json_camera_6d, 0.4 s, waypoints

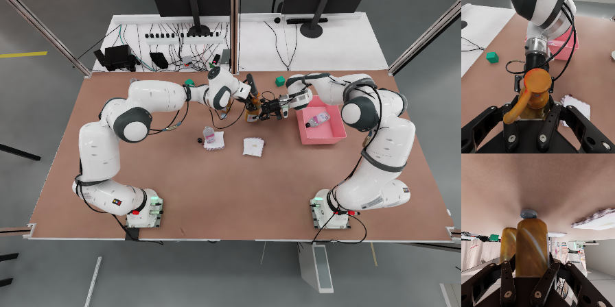R 140 -261 1111, -92 25 29, 16 93 -32, 70. L 139 -290 1019, 61 17 77, 19 92 -36, 68. Camera 1051, -1 -36 -93
{"right": {"position": [0.140, -0.261, 1.111], "rotation": [0.350, 0.251, 0.903, 0.157, 0.934, -0.321], "gripper": 0.070}, "left": {"position": [0.139, -0.290, 1.019], "rotation": [0.767, -0.365, -0.529, 0.190, 0.915, -0.355], "gripper": 0.068}}

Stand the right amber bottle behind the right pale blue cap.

{"right": {"position": [0.141, -0.317, 1.117], "rotation": [0.335, 0.249, 0.909, 0.267, 0.900, -0.345], "gripper": 0.029}, "left": {"position": [0.140, -0.349, 1.028], "rotation": [0.739, -0.452, -0.500, 0.300, 0.885, -0.356], "gripper": 0.028}}
